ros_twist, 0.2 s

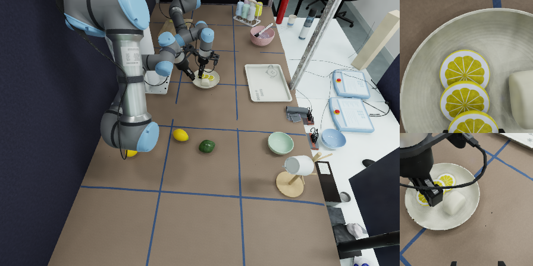R 298 -152 182, 32 26 -91, 63 -77 0, 48. L 348 46 35, -12 1 -99, -15 -99 1, 57. Camera 418 -1120 1000, -4 56 -82, 100 7 0

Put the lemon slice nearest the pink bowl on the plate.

right_twist: {linear: {x: 0.000, y: 0.000, z: 0.000}, angular: {x: 0.00, y: 0.00, z: 0.00}}
right_gripper: {position: 0.048}
left_twist: {linear: {x: 0.002, y: -0.001, z: 0.004}, angular: {x: 0.02, y: -0.01, z: 0.00}}
left_gripper: {position: 0.072}
